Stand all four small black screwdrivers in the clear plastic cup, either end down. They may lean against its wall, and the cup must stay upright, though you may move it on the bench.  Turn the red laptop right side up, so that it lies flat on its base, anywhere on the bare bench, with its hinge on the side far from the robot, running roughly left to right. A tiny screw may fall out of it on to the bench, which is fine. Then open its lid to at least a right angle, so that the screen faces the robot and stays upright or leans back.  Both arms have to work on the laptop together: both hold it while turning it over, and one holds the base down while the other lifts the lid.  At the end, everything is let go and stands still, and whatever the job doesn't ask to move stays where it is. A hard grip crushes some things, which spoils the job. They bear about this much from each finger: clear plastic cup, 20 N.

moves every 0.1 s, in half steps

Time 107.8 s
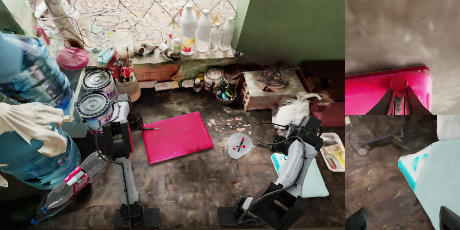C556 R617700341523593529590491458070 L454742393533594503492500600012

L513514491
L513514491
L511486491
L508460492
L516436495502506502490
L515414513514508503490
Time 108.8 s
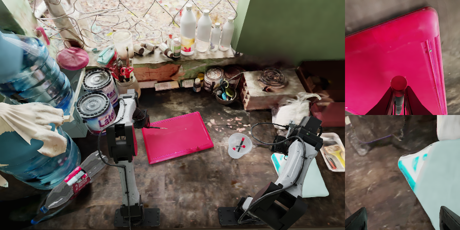C556 R617700341523593529590491458070 L465729390532595503509494599012

L557402489541540514490
L555410487539540514490
L553410487539540516490
L553408487539540516490
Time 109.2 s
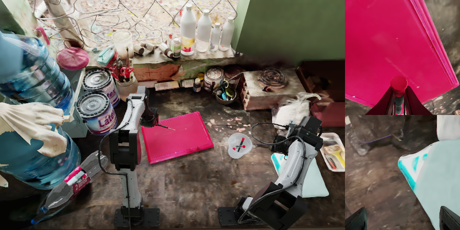C556 R617700341523593529590491458070 L477720387529595512532479592012

L555408487541538516490
L555408487541538514490
L555412485541538514490
L555416485541538514490
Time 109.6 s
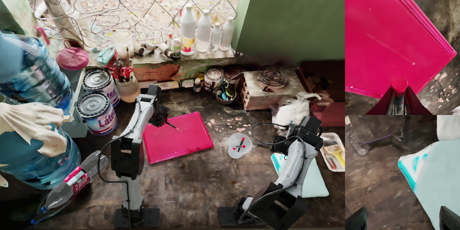C556 R617700341523593529590491458070 L489711385529593522552466578012

L557420483539538516490
L559424484539538516490
L535438490531526512490
L535442490531526512490
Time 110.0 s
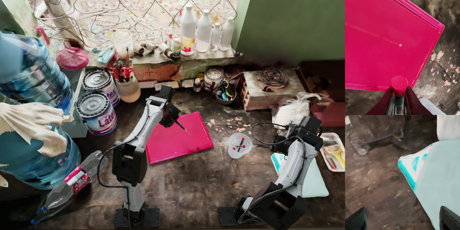C556 R617700341523593529590491458070 L500705382529591529568459561012

L543442489535528512490
L533446490529522510490
L541442486532524508490
L547440489535526510490
